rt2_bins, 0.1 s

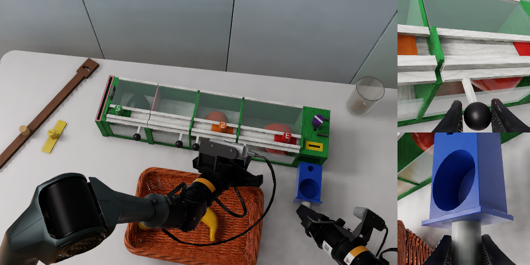R 251 -243 63, 67 51 -54, -4 -70 -72, 20. L 353 -93 93, 71 -49 -50, -30 -86 42, 18. Camera 20 -35 939, 41 5 -91, 12 -99 0

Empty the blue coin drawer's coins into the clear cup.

0 128 128 128 128 128 128 239 128 128 128 128 128 128 226
